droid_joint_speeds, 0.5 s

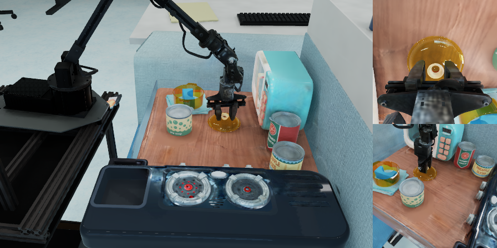R joints 13 34 6 3 48 -93, 366 83 28, 0 0 -100, -97 -23 0, 29. Camera 359 -663 520, -10 81 -58, 99 13 0

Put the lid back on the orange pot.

[0.00, -0.18, 0.02, -0.03, 0.13, 0.04, 1.00]
